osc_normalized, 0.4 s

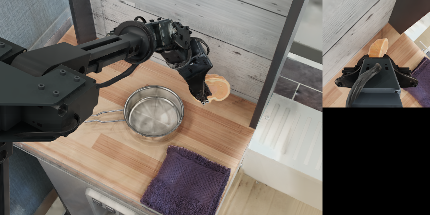R 398 -44 57, 30 -30 -91, -70 -71 0, 28. Camera 22 -176 612, 47 25 -84, 47 -88 0

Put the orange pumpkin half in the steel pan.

[-0.029, 0.033, 0.042, -0.001, 0.005, 0.004, 1.00]
